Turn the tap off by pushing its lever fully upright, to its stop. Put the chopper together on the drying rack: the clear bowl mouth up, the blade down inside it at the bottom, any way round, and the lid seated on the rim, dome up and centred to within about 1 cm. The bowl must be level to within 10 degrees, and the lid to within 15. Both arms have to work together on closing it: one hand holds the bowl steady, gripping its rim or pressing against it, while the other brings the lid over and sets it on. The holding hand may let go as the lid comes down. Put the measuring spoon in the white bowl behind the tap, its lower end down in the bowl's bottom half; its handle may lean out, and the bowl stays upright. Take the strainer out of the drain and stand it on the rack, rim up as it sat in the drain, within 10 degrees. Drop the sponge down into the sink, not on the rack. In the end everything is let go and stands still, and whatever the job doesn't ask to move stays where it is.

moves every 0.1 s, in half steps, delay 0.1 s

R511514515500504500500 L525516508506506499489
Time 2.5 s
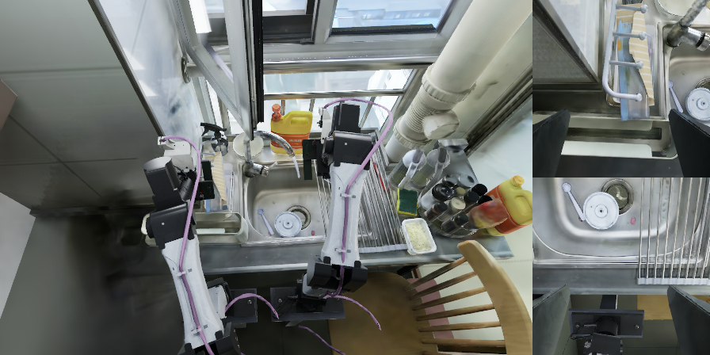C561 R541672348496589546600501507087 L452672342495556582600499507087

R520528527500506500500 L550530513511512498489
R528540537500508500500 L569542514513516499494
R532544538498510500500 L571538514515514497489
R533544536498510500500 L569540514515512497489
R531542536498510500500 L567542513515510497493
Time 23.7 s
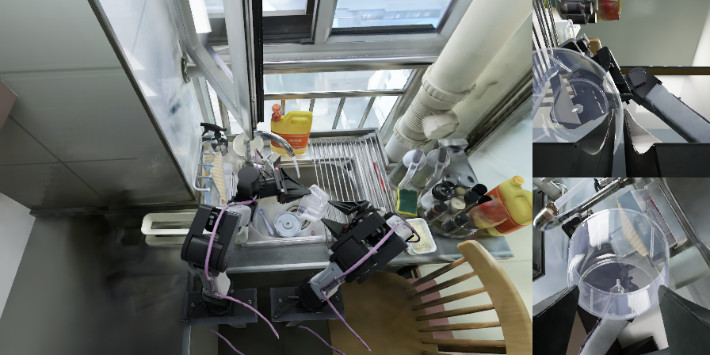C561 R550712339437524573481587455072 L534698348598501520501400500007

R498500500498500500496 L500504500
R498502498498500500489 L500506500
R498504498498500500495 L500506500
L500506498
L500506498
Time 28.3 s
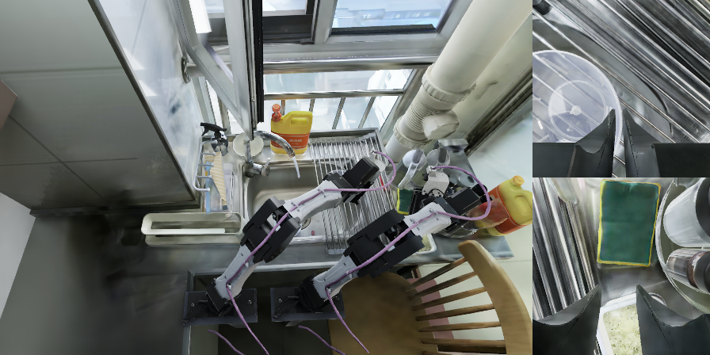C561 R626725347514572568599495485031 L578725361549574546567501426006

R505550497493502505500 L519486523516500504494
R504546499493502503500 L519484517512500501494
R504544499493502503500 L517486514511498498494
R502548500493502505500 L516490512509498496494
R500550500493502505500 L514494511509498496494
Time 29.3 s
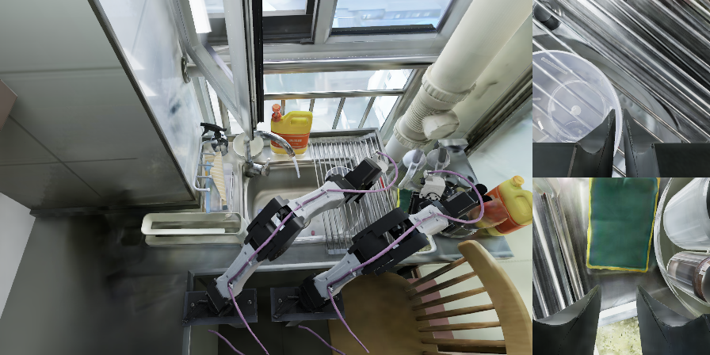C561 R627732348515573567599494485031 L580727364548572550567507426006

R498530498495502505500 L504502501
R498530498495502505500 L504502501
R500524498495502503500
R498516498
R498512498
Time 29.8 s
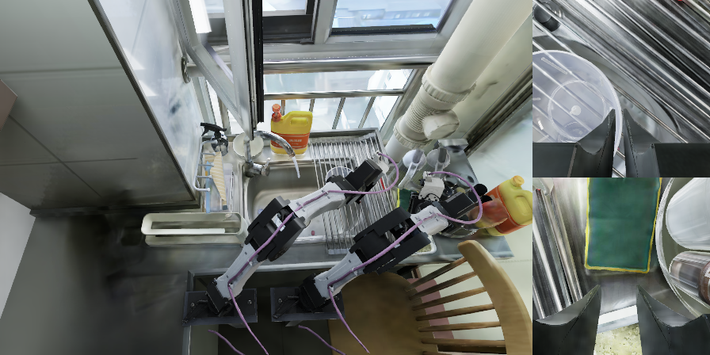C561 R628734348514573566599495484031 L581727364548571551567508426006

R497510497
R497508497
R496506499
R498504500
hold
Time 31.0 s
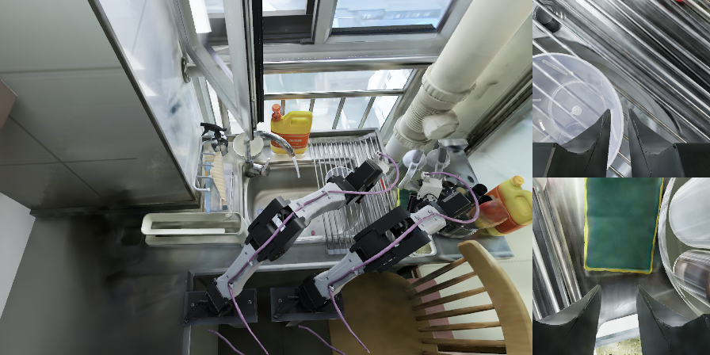C561 R627736348516575565598495482032 L581727364548571552567509426015

R503496513500512498506 L497488497498500500507
R505494513501514496500 L497474495
R505492515501514496505 L490456491
R503492515501514496500 L484438490504500493500
R505490515501512496505 L466420486507498485500
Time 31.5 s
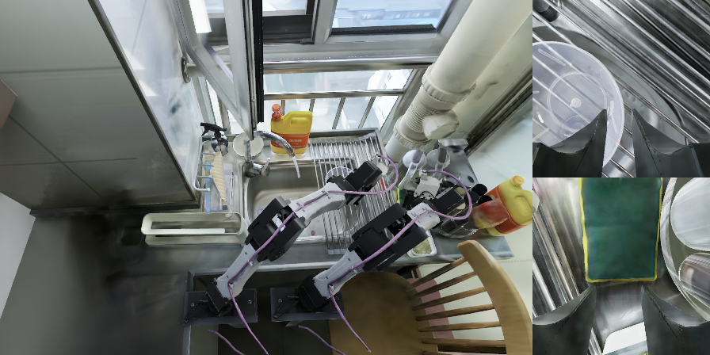C561 R627738350521576562597494475041 L579729363545574550567509426021

R505488513501510494500 L445404479511498478500
R508486512503508495500 L447396480512498476500
R506488510503506497508 L441400480510498476500
R506486510503504497508 L432412483510498476500
R506486510503502497505 L423424478508496475500
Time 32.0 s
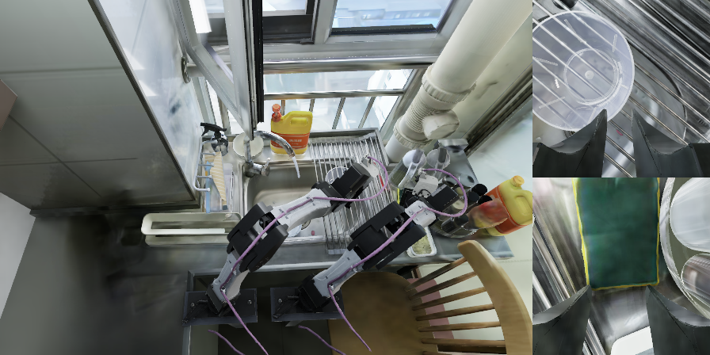C561 R627739351525576560595493469050 L569720358550567554568508427021

R503488513503500497509 L421426476510496476500
R503488513505498497508 L422428474510498476500
R501490515505498497505 L422432474509498477500
R501492515504498499508 L421438476511498480510
R499494514504498499508 L421444476511496480510
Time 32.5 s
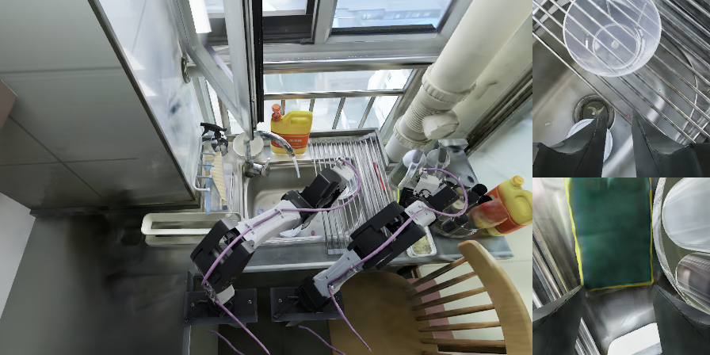C561 R628739351528576559594491467061 L552713353555558560571504430023

R499496514504496501505 L419448476512496482505
R499496514504496501507 L417450475512496484507
R498494516504496501506 L417452477514498485507
R498492516504496499500 L419454478514498485500
R498492516504496499500 L448462484511500488500
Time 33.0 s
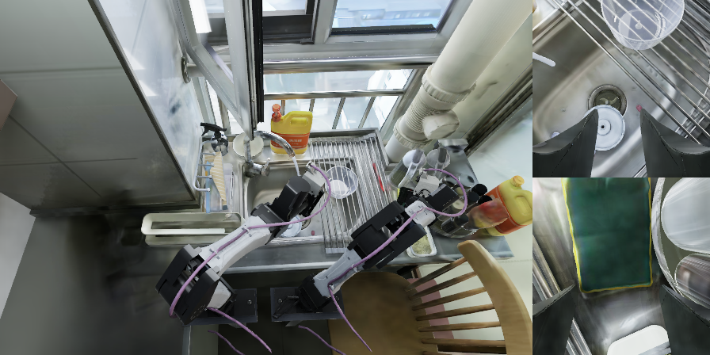C561 R628740351528576559594491467073 L535707348556550566575503434036

R498492516504496499500 L451466483511500488507
R498492516504496499500 L439470478511500488507
R500494516 L419466476513498487500
R501492515 L449462482513500489500
R501492513 L452468479510502490507
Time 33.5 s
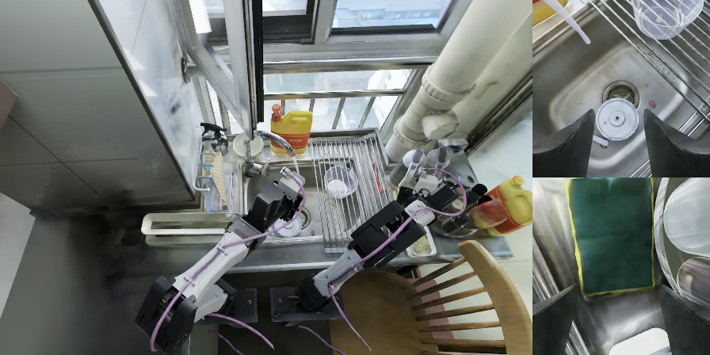C561 R628740352528576559594491468073 L521704345555542572578502438043

R502492511 L442478475510502492507
R504492511 L422476472510500490505
R504492509 L452472477510502490500
R505494507 L456474476510504490507
R505494507 L445482471510504492507
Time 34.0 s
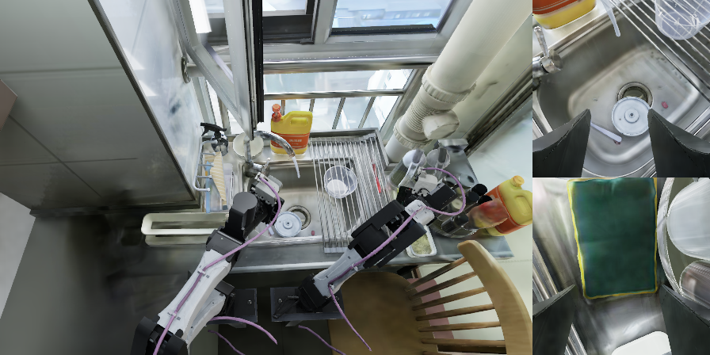C561 R628740353527576559594491468073 L508700343554535577581502442051

R505496507 L427480467510502490500
R505496505 L459476474510506490500
R503498505 L465476472512510491507
R503500505 L454482467510510492507
R503502503 L440482466510506492500
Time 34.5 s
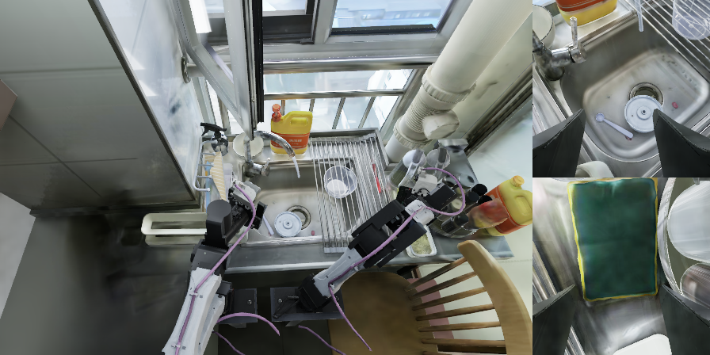C561 R628741353527575560594491468073 L493698340551529581585501447061

L468478470512512492500
R502502500 L484482470512516492507
R500504500 L486486470510516494507
R500504500 L484486472508512494505
R500506498 L489484475507512495500
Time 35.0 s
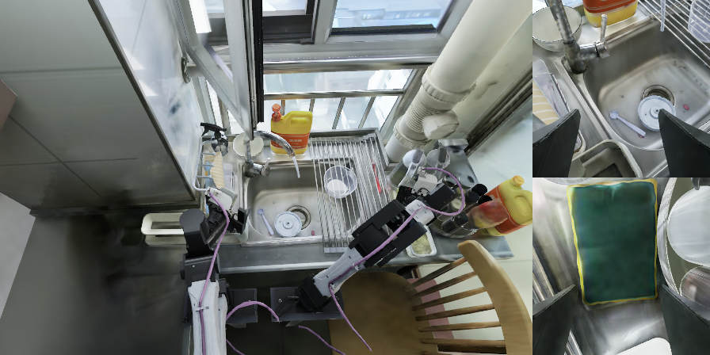C561 R628741354527575560594491469073 L481695337549522585587500450069

R498506498 L495486476507512495500
R498506498 L499486479509512498500
R498506498 L500486482509510498500
R498506498 L500488482507510497500
R498506498 L498490483507508497500
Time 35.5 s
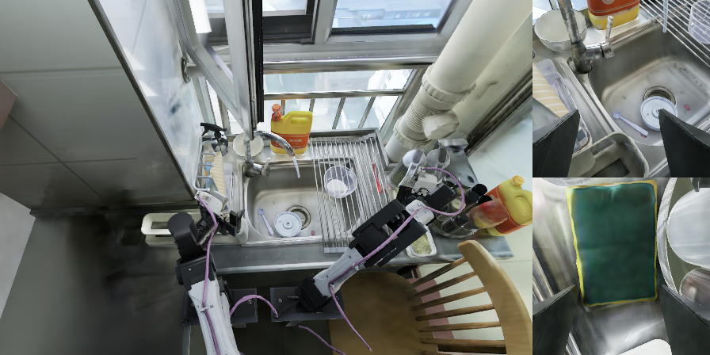C561 R629741354527575561594491468073 L477694335550518585586499449069

R498508498 L496490483505508497500
R499508496 L502492484504508499500
R499506496 L509492488504508499500
R499506496 L510490490504508499500
R499506494 L508492492502506498500
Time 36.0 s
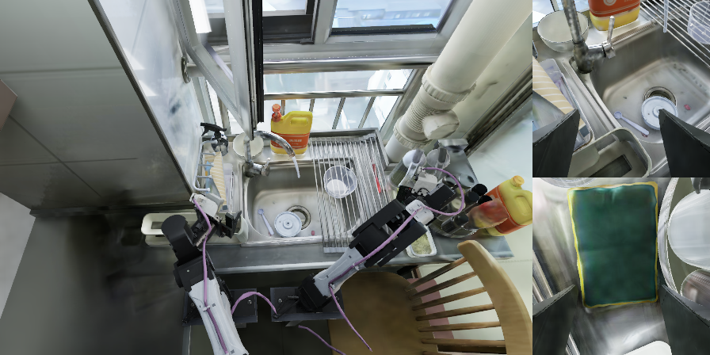C561 R629741354527574561595491469073 L476694334551517584586499449069

R499506494 L508492492502506498500
R499506494 L506492491
R499506494 L506492493
R499504494 L505492495
R499504494 L503492497
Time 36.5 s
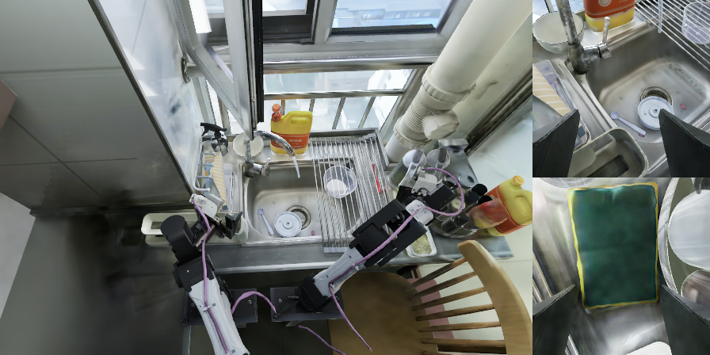C561 R629741355527574561594491469073 L476694333553516583585498447069

R499504496 L500494498
R499504496 L500496500
R499504496 L500496500
R499504496 L500496502
R499504496
R499504496
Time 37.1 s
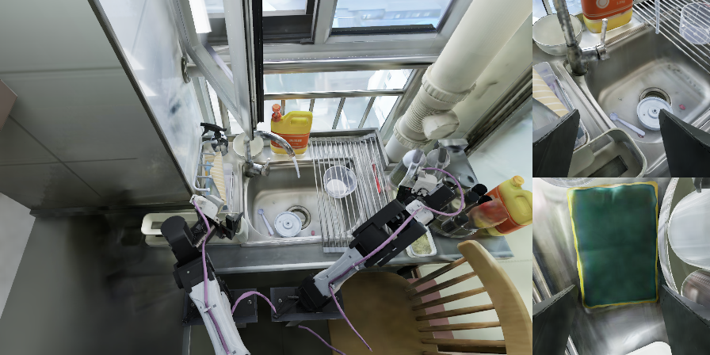C561 R628741354527574561594491468073 L477693333554516583584499446069

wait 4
L498498502
L498498502
L498498502
hold
hold
hold
R500498502502500500481
R500500500500500500481
R502496502500500500489
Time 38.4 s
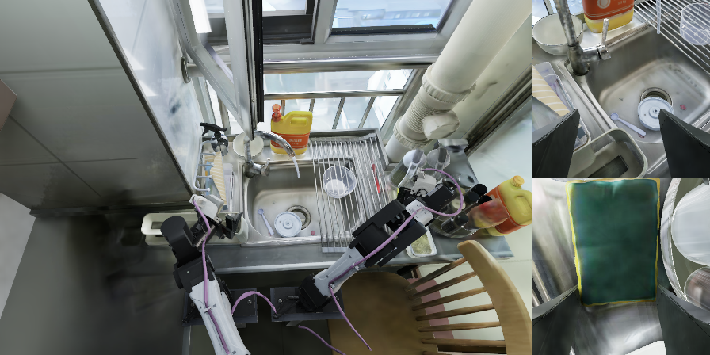C561 R628742354527575561595491469062 L476693333553516583584499446069

R504496501500500500495
R504496501500500500495
R503496503500500500495
R503494503500500498505
R505494503
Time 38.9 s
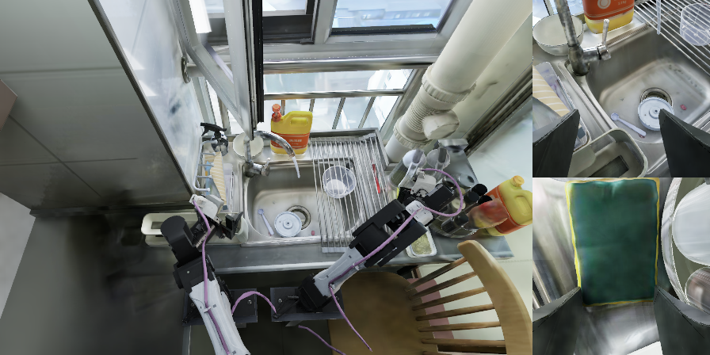C561 R628742354527575561595491469060 L476693333553516583584499446069

R504496501
R504496501
R503496503
R503496503
R504496501
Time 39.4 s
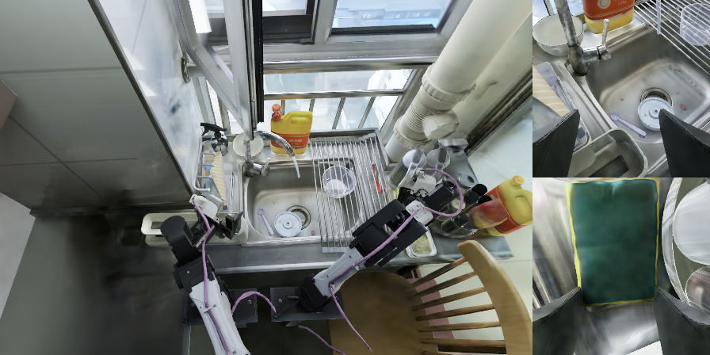C561 R628742354527575561595492469060 L476693333553516583584499446069

R504496501
R504496501
R504496501
R504496501
R504496501
R504496501
R503496503
R503496503
R504496501
R502496500
R502496500
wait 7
R500484500502500500490
R498470500
R498458500
R498446502
R499434496505500495490
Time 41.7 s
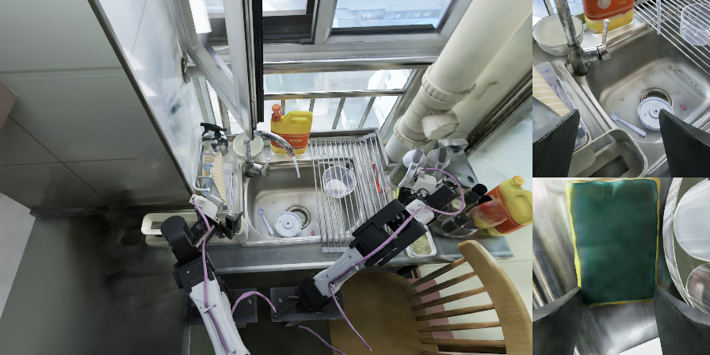C561 R627742353525577559595493469060 L476693333553516583584499446070

R501422488508500494490
R501412476508500492490
R504408464508498492490
R489402459509496490490
R477398458510494490490
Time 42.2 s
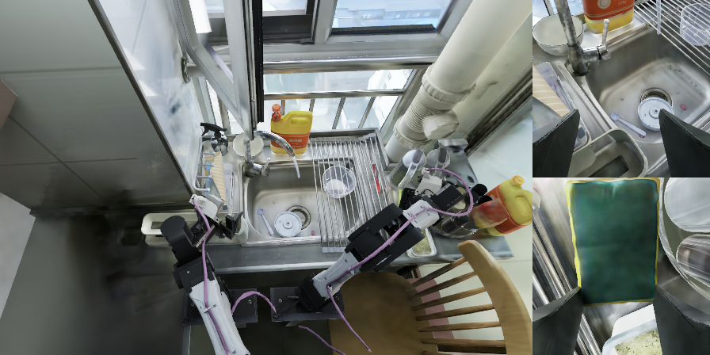C561 R626734347524579557594494467059 L476693333553516583584499446070

R452408469512492492490
R424432483511488498490
R415464493507488506490
R407478503506486508490
R399480512508484510490
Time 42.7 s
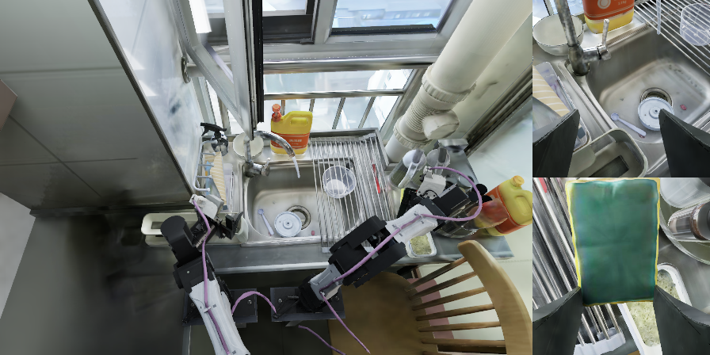C561 R619720341527576559594492468059 L476693333553516583584499446070

R388478514510484510490
R417480512510490509490
R415484512508492510490
R406490509508492512490
R388490507508490512490
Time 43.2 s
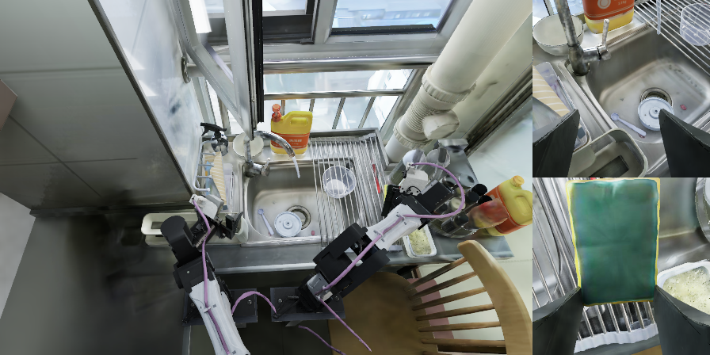C561 R606717343521575562596494474059 L476693333553516583584499446070

R417488504506494510490
R418492502506496508490
R412500500504496509490
R396502499504494509490
R424498499505498505490
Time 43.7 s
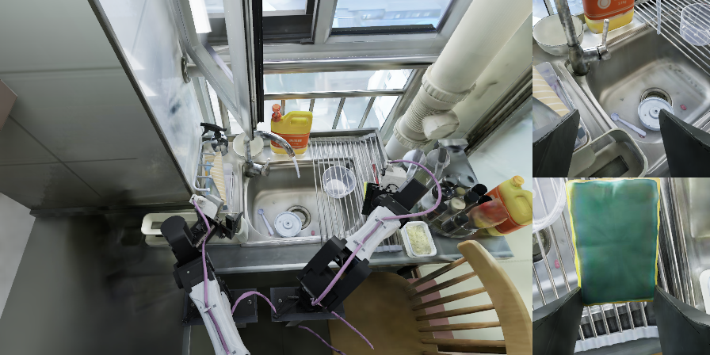C561 R588715345514575565598498481059 L476693333553516583584499446070

R425502495505498505490
R417508494503500505490
R403508494505498505490
R429504496505500505490
R433506495505502505490
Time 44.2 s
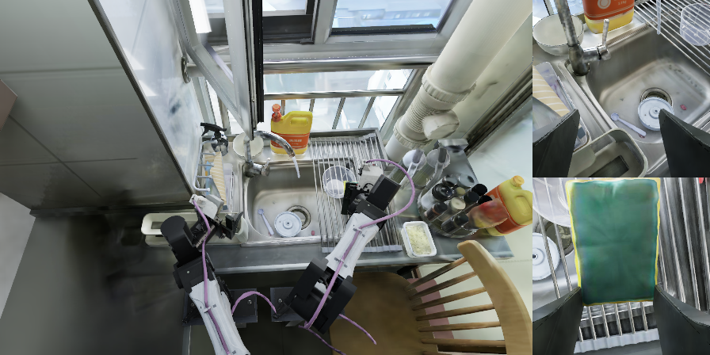C561 R572715345511574567599498486059 L476693333553516583584499446070

R423510495503502505490
R405512493503498505490
R436508492
R440510493503504505490
R430516494503504505490
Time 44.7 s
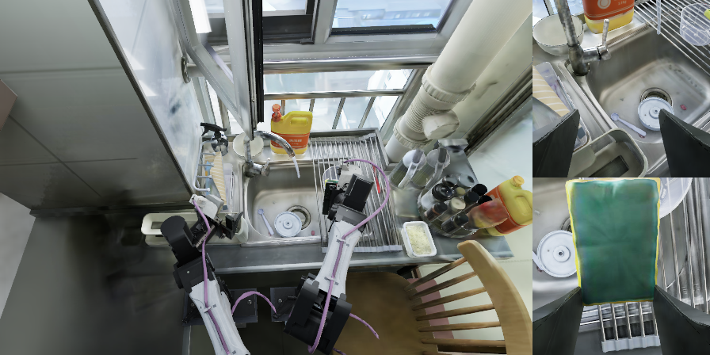C561 R558715346508573568599499489059 L476693333553516583584499446070

R411518494
R415524497503504505490
R422532501503508507490
R433538499503508507490
R438548502502510509490
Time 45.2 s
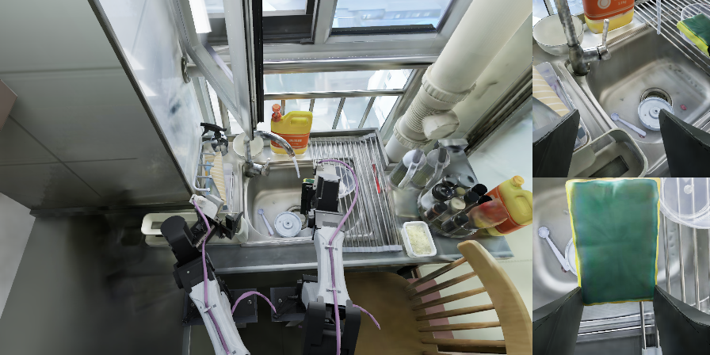C561 R541717348504571570600499495059 L476693333553516583584499446070

R439558507502510511490
R443564506497510512490
R450574505495510513490
R455576510497508514490
R455582510497508514490
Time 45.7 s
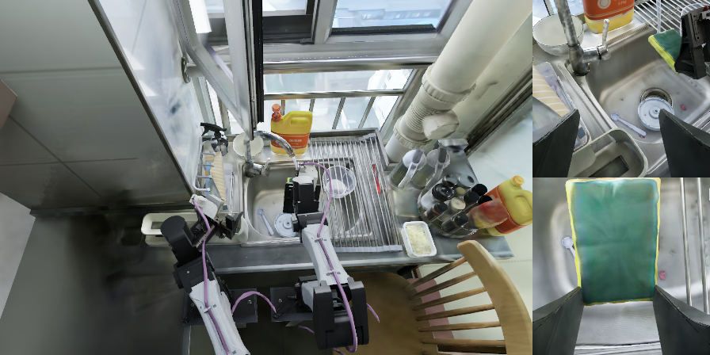C561 R527726354501568573600505494059 L476693333553516583584499446070

R470564497496506509490
R472564498494506509490
R469566509498506510490
R462582514497504512490
R477568495494504507490
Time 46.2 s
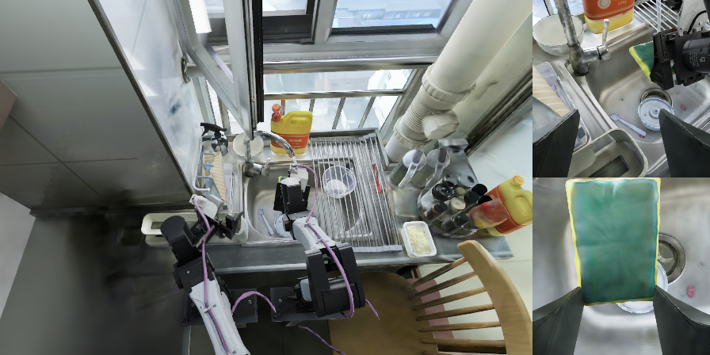C561 R519737360498566575599511493059 L476693333553516583584499446070

R481568494492504506490
R480568508498502508490
R476584515496502507490
R484564496493502505490
R484560500495502505490
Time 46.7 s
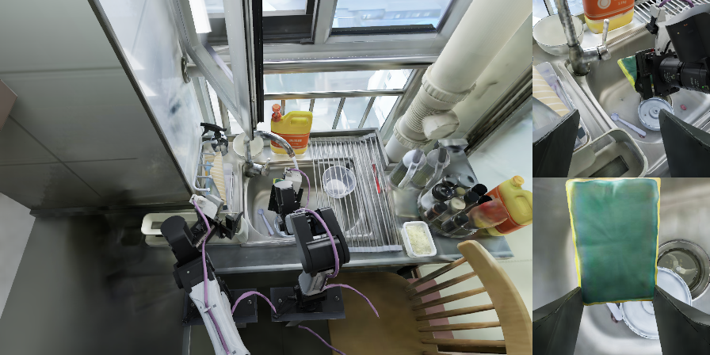C561 R515751365497566575599514492059 L476693333553516583584499446070

R483554523502502509490
R482570525501500506490
R484552517499500506490
R483536519501500506490
R483528523505500507490
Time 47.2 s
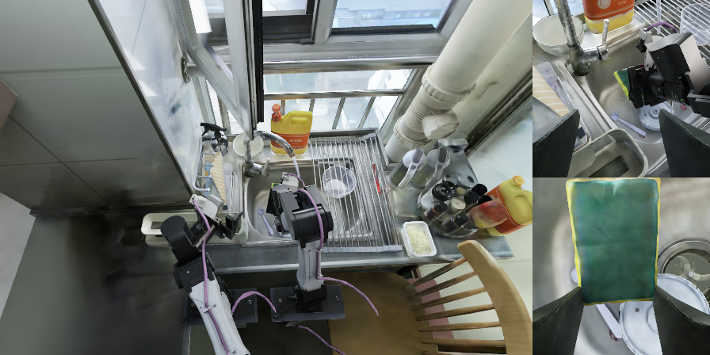C561 R513764369496567574598516491059 L476693333553516583584499446070

R483530521503500507490
R487530511501500506490
R487520511501498506490
R487514511503498507490
R486512509503498507490
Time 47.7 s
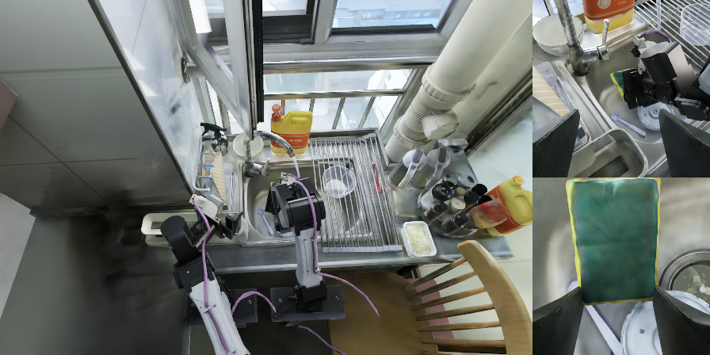C561 R512770373496565575598517490059 L476693333553516583584499446070

R488512506501498506490
R488514506499498506490
R488512508501498506490
R488508506501500506490
R490502500501500506517
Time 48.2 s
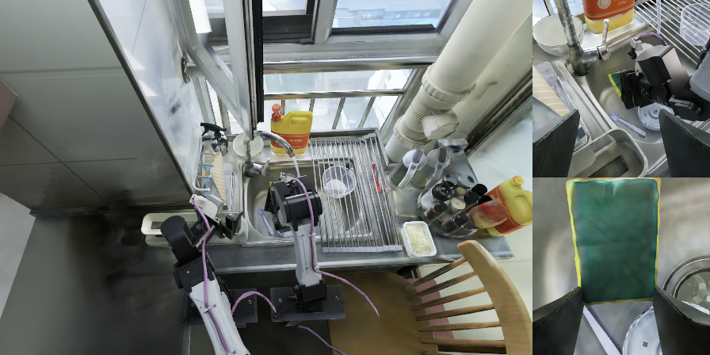C561 R512773374496565576598517491059 L476693333553516583584499446070

R492498498501500506517
R492498498501498506511
R492498498
R490498498
R493500496
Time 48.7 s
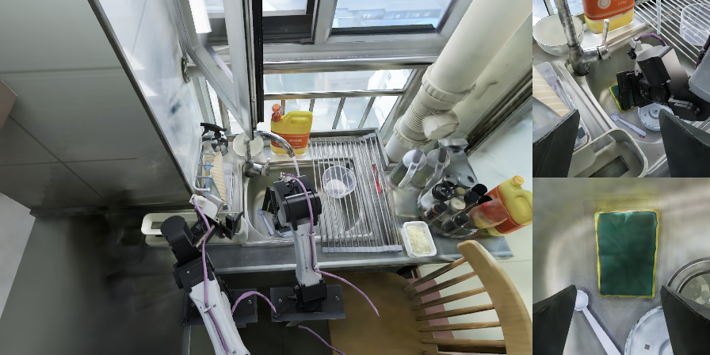C561 R511774375495565576598519491075 L476693333553516583584499446070

R497500497
R498502498
R499502496
R501502496
R503502497
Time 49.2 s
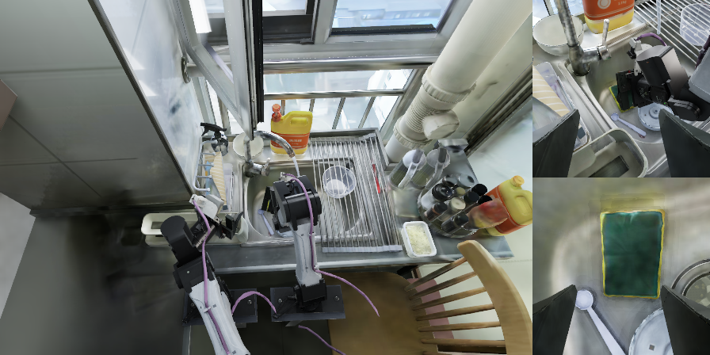C561 R510773375493564576597521492075 L476693333553516583584499446070

R503502497
R501502496
R501502496
R503502497
R503502497
R501502496
R501502496
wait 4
R513496480489496493495
R527490461480490487495
R535474455477486484492
R535452473483482484494
